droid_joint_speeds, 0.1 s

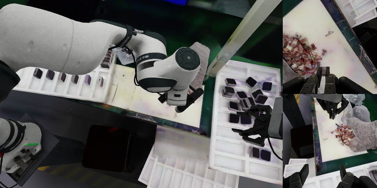R joints -33 18 27 -115 33 114 -125, 550 -315 204, -11 63 -77, 98 18 0, 66. L joints -26 36 -17 -97 16 131 54, 524 -49 104, 3 1 -100, -97 24 -3, 13. Camera 245 -95 853, 27 20 -94, 58 -81 0

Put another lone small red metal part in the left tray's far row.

[0.00, 0.00, 0.00, 0.00, 0.00, 0.00, 0.00, 0.25, 0.41, -0.39, 0.02, -0.62, -0.15, 0.26, 0.27, 1.00]
